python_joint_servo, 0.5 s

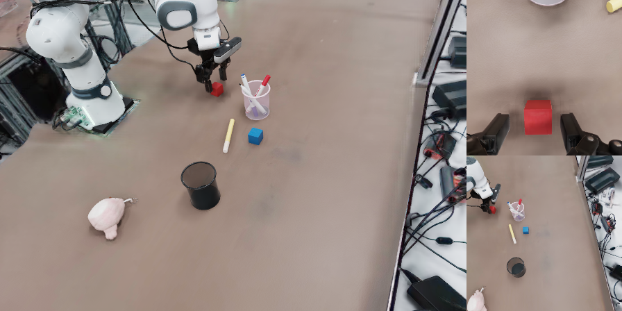R joints 24 6 11 -155 -3 160 51, 328 239 34, -1 0 -100, -21 -98 0, 61. Camera 883 -596 744, -37 57 -74, 90 43 -12
arm.servo_j([0.417, 0.098, 0.193, -2.703, -0.059, 2.791, 0.891])
arm.gripper.move(0.061)

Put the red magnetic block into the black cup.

arm.servo_j([0.411, 0.087, 0.194, -2.712, -0.060, 2.791, 0.890])
arm.gripper.move(0.056)
